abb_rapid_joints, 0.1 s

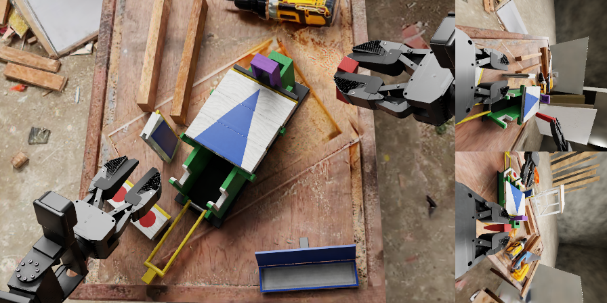R joints -13 -77 46 -114 -59 -2 1, 469 -218 163, 70 57 -42, 63 -77 0, 22. L joints 1 47 -26 -106 32 12 -14, 460 138 77, 65 -62 -43, -69 -73 0, 28. Camera 141 -52 849, 36 5 -93, -29 -94 -17
T_ROB_R: MoveAbsJ [-13.1,-77.1,46.0,-114.4,-59.5,-2.2,1.1], vmax, fine, tool0;
T_ROB_R: g_MoveTo 21.8;
T_ROB_L: MoveAbsJ [1.4,46.7,-25.9,-105.9,32.5,11.9,-14.0], vmax, fine, tool0;
T_ROB_L: g_MoveTo 28.2;

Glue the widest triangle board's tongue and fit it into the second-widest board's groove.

T_ROB_R: g_MoveTo 5.7;
T_ROB_L: MoveAbsJ [0.4,46.0,-26.5,-104.8,32.1,11.7,-14.7], vmax, fine, tool0;
T_ROB_L: g_MoveTo 28.4;
